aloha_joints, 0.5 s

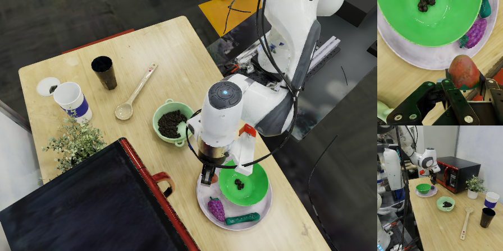R joints 27 15 -10 -123 11 151 64, 595 195 123, 19 13 -97, 81 54 22, 36. Camera 795 338 940, -30 -34 -89, -74 68 -1
[0.478, 0.268, -0.173, -2.145, 0.199, 2.641, 1.110, 0.41]

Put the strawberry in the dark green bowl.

[0.485, 0.281, -0.179, -2.143, 0.175, 2.643, 1.127, 0.01]
